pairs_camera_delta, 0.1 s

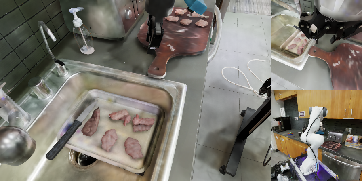R 47 -145 543, -11 59 80, -2 -81 59, 57. Camera 422, -7 -63 -78

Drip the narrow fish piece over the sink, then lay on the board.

position x=-28 y=+46 z=-20 rotation rx=-0.3 ry=-0.3 rz=-3.6 grip=-1
